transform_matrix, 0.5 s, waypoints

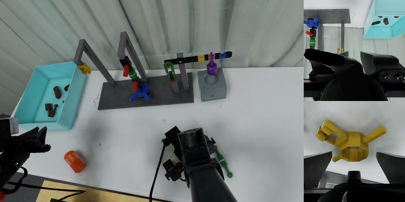R 324 -92 51, 35 35 -87, -69 72 0, 82. L 289 321 244, 87 13 -47, -15 99 1, 27. Camera 165 -189 705, 45 32 -84, 20 -95 -26
right matrix: -0.626 -0.695 0.355 0.324 -0.602 0.719 0.347 -0.092 -0.496 0.004 -0.868 0.051; gripper: 0.082
left matrix: -0.462 -0.146 0.875 0.289 -0.061 0.989 0.133 0.321 -0.885 0.008 -0.466 0.244; gripper: 0.027

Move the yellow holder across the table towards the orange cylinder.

right matrix: -0.626 -0.689 0.367 0.334 -0.601 0.725 0.337 -0.084 -0.498 -0.010 -0.867 0.034; gripper: 0.083
left matrix: -0.464 -0.146 0.874 0.289 -0.061 0.989 0.133 0.321 -0.884 0.008 -0.468 0.244
